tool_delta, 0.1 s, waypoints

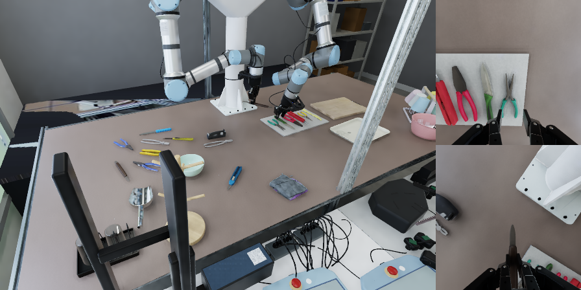R 216 631 1403, -1 100 0, 48 0 88, 17. L 382 705 1355, -16 94 30, -89 0 -46, 43. Camera 789, 0 56 83, 100 0 0

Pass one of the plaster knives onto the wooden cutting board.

R500519491500500500483 L500500500500500500500
